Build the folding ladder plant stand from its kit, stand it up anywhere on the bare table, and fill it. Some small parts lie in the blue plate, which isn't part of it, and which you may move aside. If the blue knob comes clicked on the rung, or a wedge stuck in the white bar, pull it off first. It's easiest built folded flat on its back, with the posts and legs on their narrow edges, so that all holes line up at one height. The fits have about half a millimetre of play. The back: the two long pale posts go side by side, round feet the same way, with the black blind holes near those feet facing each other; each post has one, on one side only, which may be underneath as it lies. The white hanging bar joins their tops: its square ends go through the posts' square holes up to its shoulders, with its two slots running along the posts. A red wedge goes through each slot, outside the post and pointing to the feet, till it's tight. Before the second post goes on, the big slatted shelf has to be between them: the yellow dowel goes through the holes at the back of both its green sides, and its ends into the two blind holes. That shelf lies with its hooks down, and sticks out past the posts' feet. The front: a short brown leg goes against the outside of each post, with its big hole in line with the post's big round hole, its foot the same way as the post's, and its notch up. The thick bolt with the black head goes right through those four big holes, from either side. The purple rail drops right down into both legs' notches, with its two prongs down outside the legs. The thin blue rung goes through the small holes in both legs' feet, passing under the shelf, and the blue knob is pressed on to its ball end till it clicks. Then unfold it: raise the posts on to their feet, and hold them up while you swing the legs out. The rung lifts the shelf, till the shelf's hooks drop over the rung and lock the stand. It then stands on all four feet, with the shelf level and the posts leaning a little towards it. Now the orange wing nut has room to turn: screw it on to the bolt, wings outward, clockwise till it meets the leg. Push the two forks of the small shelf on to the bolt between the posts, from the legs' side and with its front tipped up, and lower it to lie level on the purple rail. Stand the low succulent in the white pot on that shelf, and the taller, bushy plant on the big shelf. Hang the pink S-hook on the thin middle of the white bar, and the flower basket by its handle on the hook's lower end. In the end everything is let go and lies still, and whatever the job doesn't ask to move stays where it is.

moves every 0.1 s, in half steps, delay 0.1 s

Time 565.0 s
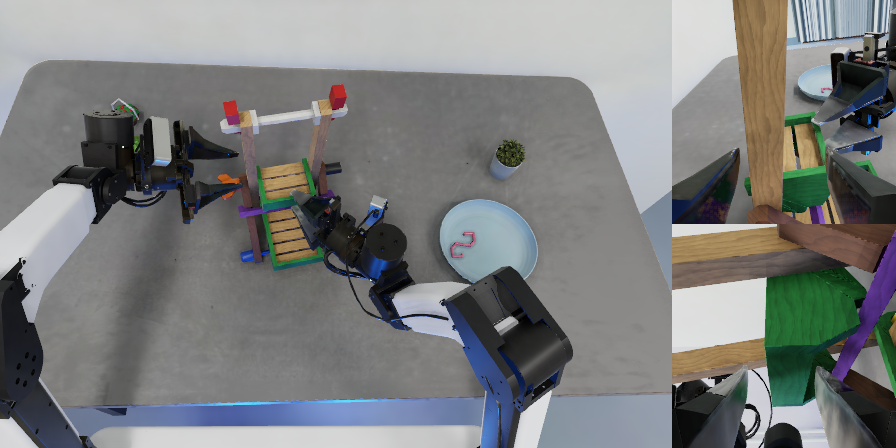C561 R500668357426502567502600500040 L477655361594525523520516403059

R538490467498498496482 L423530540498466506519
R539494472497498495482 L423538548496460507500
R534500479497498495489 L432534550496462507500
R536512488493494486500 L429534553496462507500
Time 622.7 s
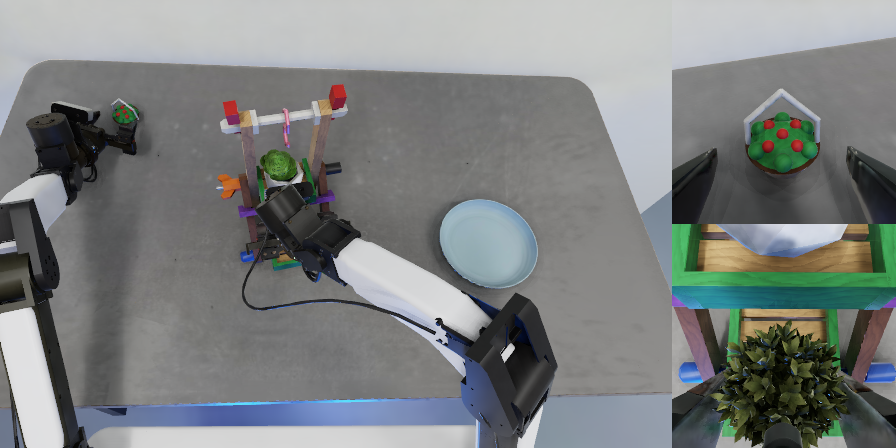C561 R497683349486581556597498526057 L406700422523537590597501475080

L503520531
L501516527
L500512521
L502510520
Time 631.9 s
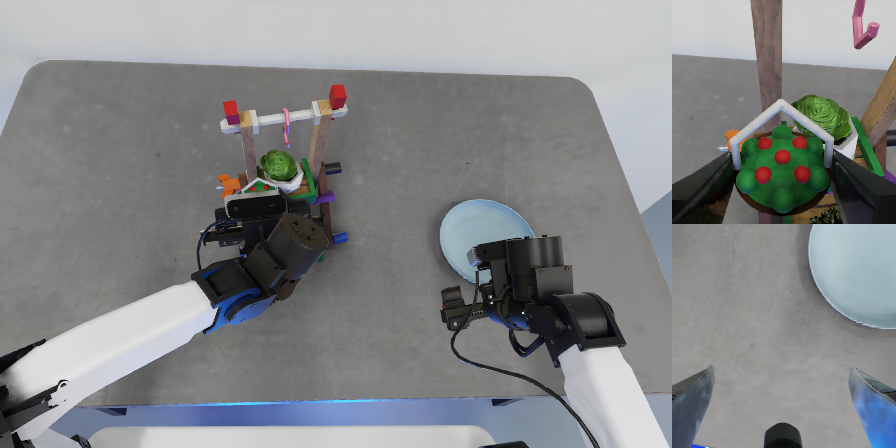C561 R568669314492590542597497523081 L489651349485539591599499517056

L535482498499492504490
L520488507499492504490
L514488514500492503490
L513488516500492503490
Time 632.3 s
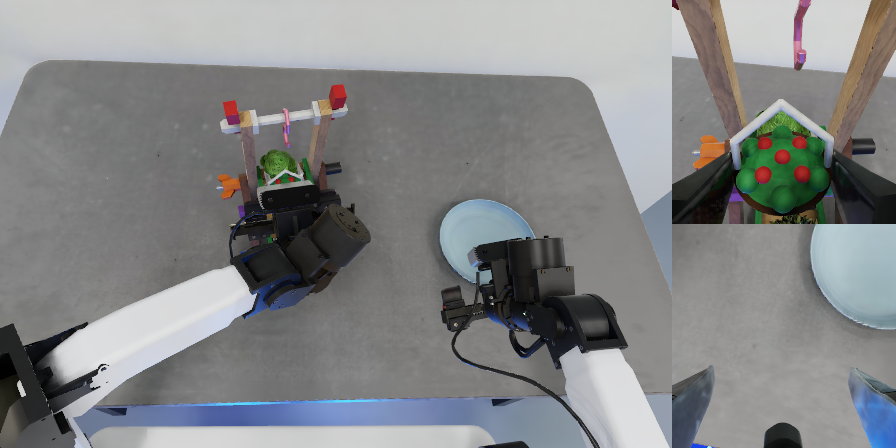C561 R568668314492590542597498523081 L497648351482539590598499520056

L510490513500494503490
L504494508502496504490
L495496509
L491496511
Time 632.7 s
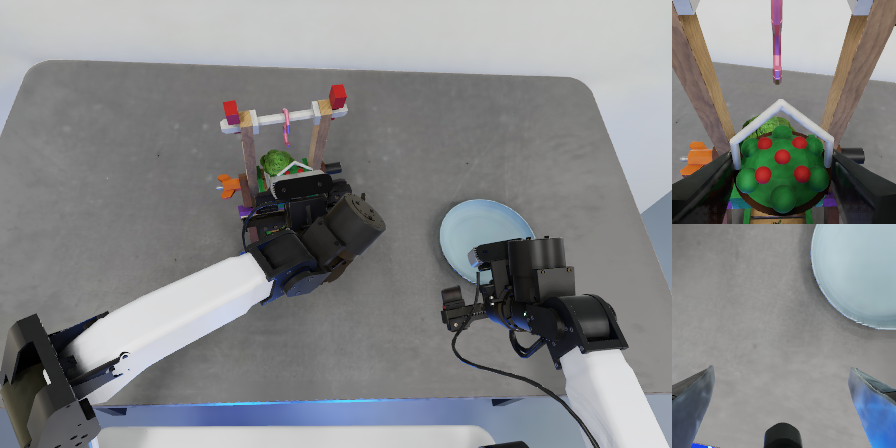C561 R568668314492590542597498524081 L500647353480539590598498522056

L490496515
L492496516
L494498516
L497500510
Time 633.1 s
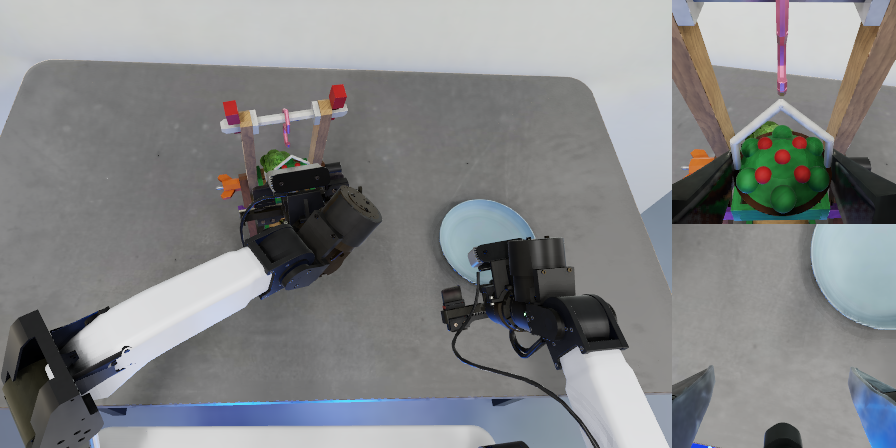C561 R568668314492590542597498524081 L498646356479538590597499523056

hold
hold
hold
L496500507
L496498515
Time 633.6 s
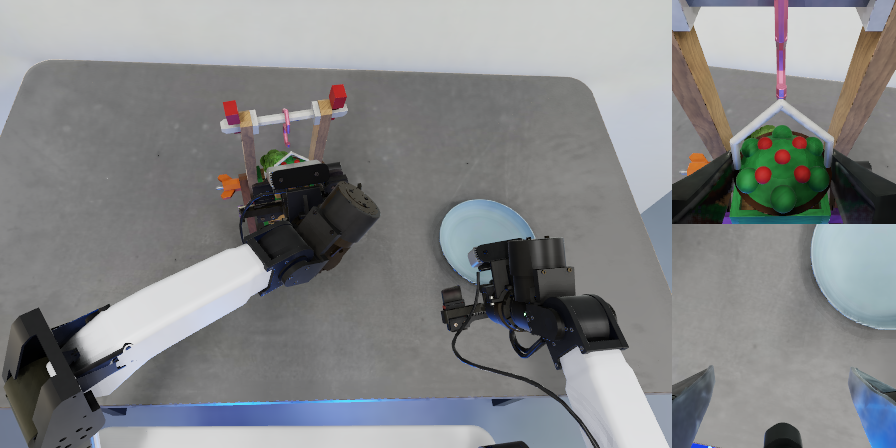C561 R568668314492590542597498524081 L498646357479538590597499523056

L493498520
L494498523
L494500523
L495500522
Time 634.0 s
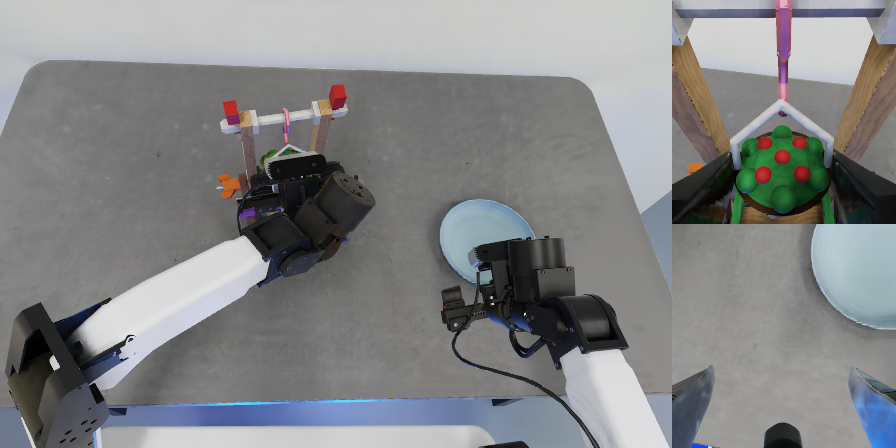C561 R568668314492590542597498524081 L497646361478538590597499524056

L497504519
L498506514
L498510512
L498510512
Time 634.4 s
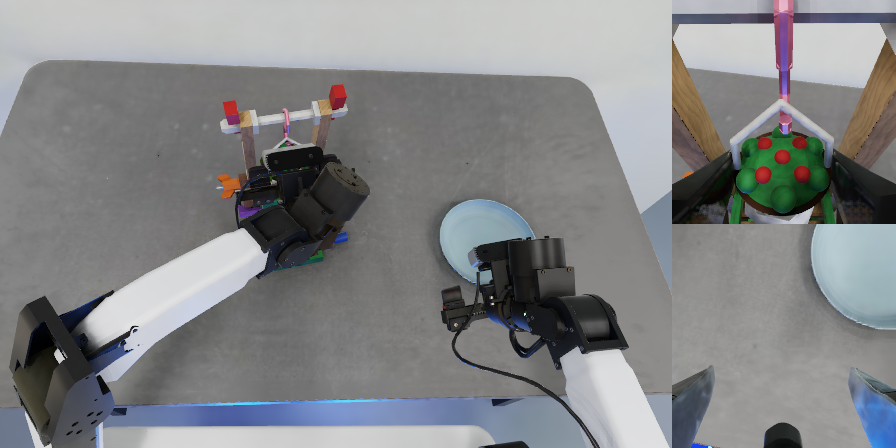C561 R568668314492590542597498524081 L496647364479538590597499523056

L499514507
L499518504
L500518500
L500518500
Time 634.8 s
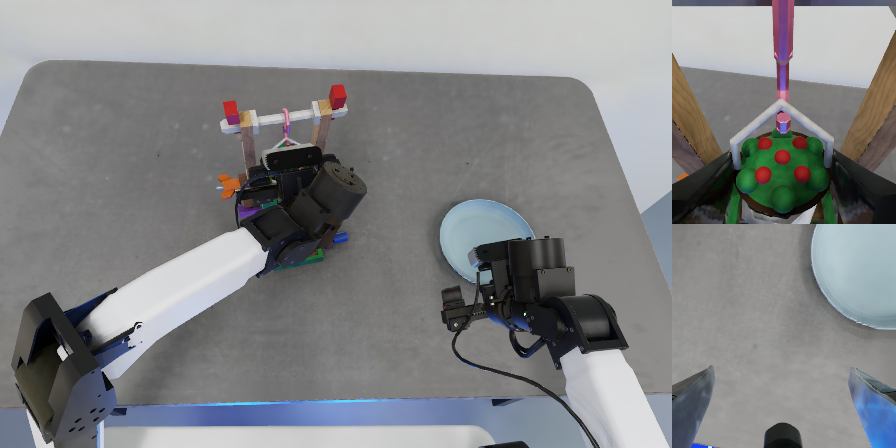C561 R568668314492590542597498524081 L496649365479538590597499523056

L500512500
L500508500
L500508500497500503516
L498508499497500503516
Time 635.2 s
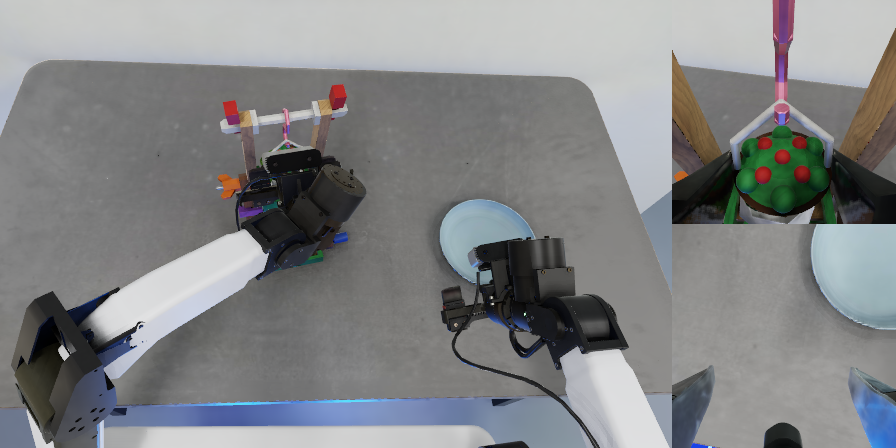C561 R568668314492590542597498524081 L496650365479538590597498523056

L498508499497500503514
L498504499
L498504499
L498504499
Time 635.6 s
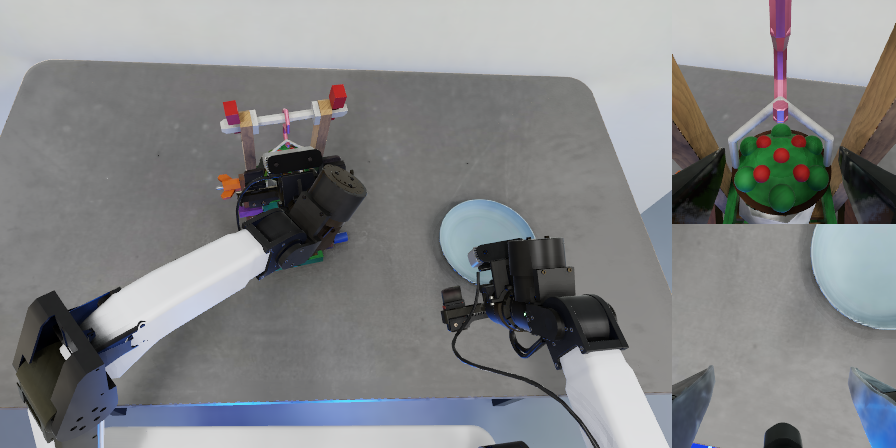C561 R568668314492590542597498524081 L496650365479538590597499523070

L498504499
L501496483
L507484467
L510474454
L510470451
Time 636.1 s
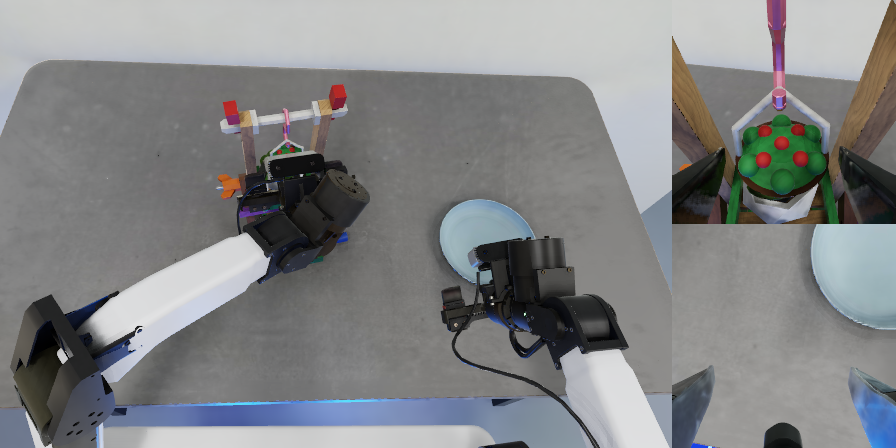C561 R568668314492590542597498524081 L497649362479539590597500522070

L501480467
L500482472
L502482473
L503480471
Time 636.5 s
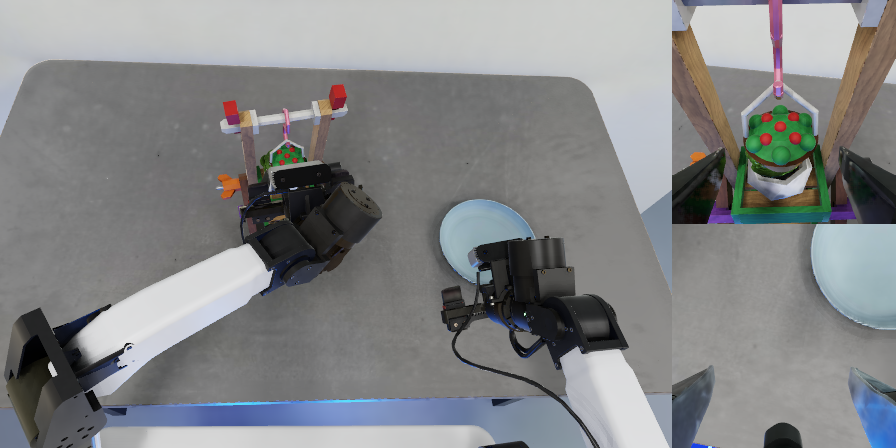C561 R568668314492590542597498524081 L499646356479539590597501523070

L502484476
L498488480
L498488483
L498486483
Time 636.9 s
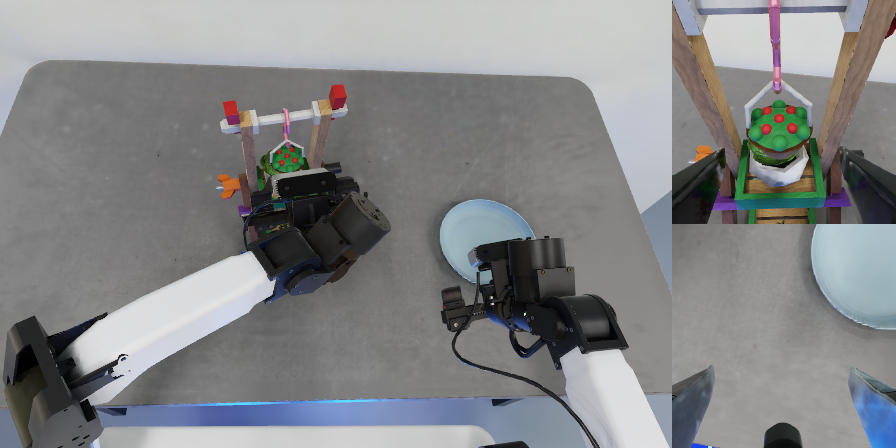C561 R568668314492590542597498524081 L500644351479539590597501522070

L500486484
L500488484
L499490489
L496494492
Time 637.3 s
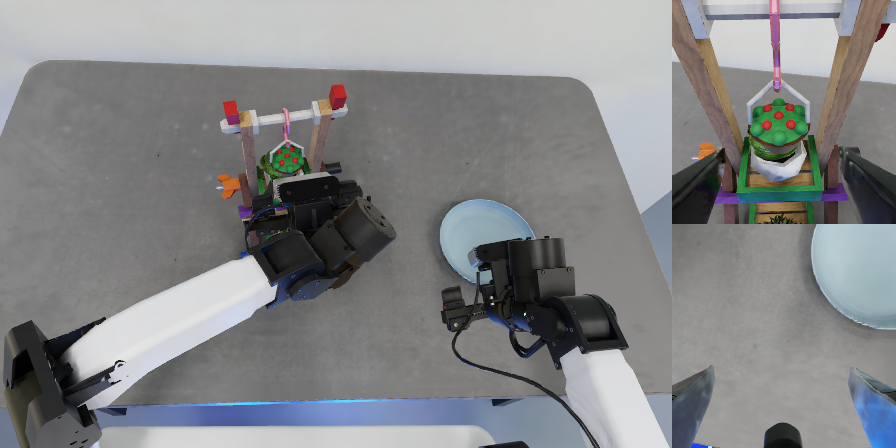C561 R568668314492590542597498524081 L501642349479539590597500522070

L495494496
L497496497
L497496497
L497496497
L497496497
L496496499
L497496497
L498496499
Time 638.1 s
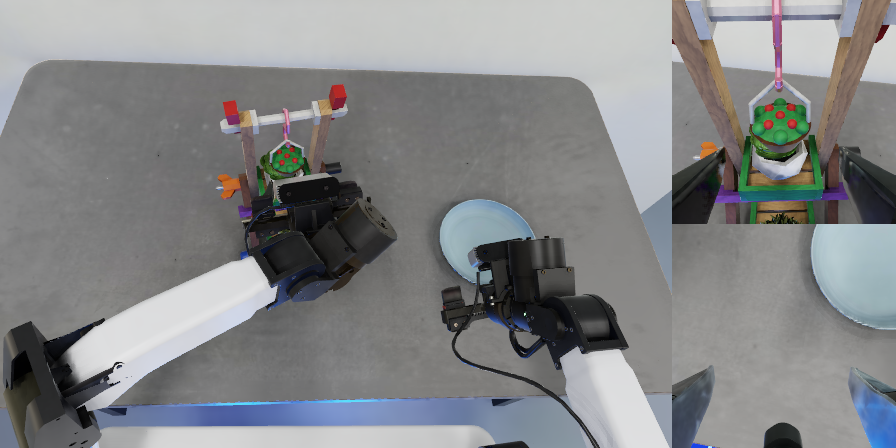C561 R568668314492590542597498524081 L501642349479539590597500523070

L498498499
hold
hold
hold
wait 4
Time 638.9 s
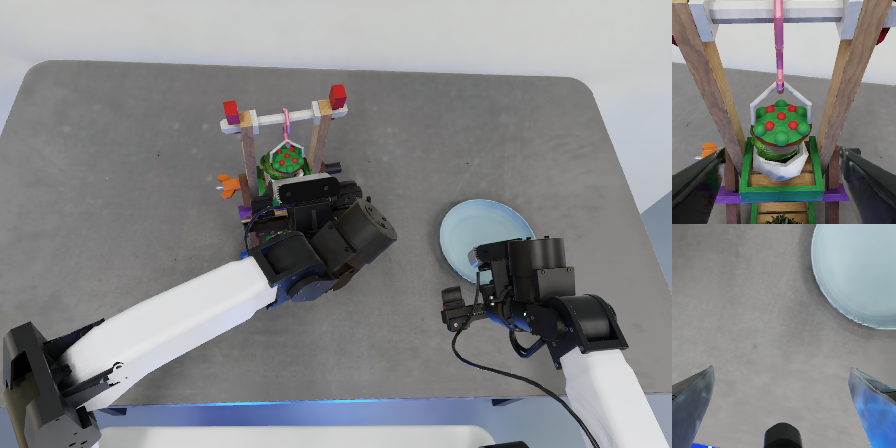C561 R568668314492590542597498524081 L501641349478538590597500523070

hold
hold
hold
hold
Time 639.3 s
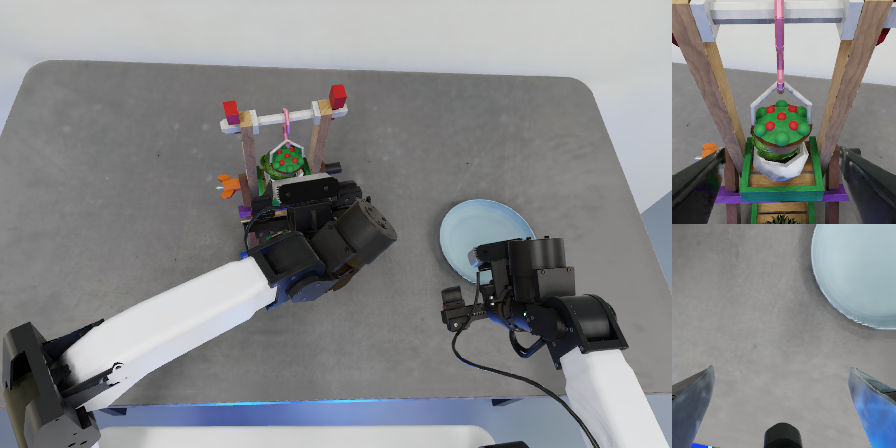C561 R568668314492590542597498524081 L500641348478538590597500523070

hold
hold
hold
hold
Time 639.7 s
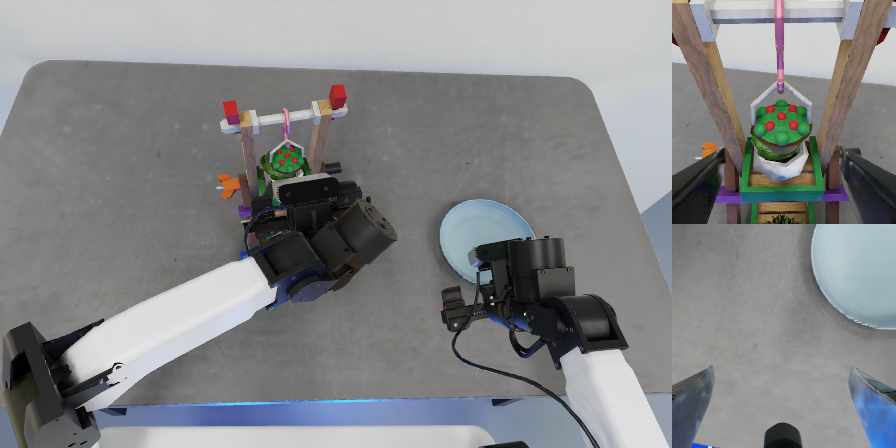C561 R568668314492590542597498524081 L500641348478538590597500523070

done
